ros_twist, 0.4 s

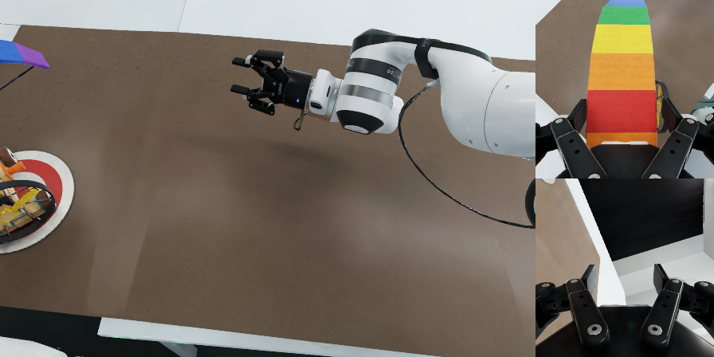R 615 145 186, 18 98 3, 29 -9 95, 64. L 379 632 382, 31 -40 -86, -76 -65 3, 87. Camera -7 8 859, 49 6 -87, 10 -99 -1

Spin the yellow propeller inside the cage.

right_twist: {linear: {x: -0.002, y: -0.001, z: 0.000}, angular: {x: -0.01, y: 0.00, z: 0.00}}
right_gripper: {position: 0.064}
left_twist: {linear: {x: -0.037, y: 0.047, z: 0.102}, angular: {x: 0.00, y: 0.00, z: 0.00}}
left_gripper: {position: 0.088}
